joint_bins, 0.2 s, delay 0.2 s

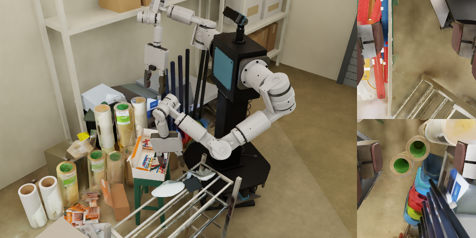R joints 14 50 10 -105 101 103 33, 377 -329 717, 10 0 -99, 52 -85 5, 101. L joints 27 88 132 73 115 118 59, 412 111 463, -22 -22 -95, -88 46 10, 102. Camera 882 1464 1756, -29 -77 -56, -94 35 0

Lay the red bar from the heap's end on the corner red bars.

128 128 128 128 128 128 128 254 128 128 128 128 128 128 128 254
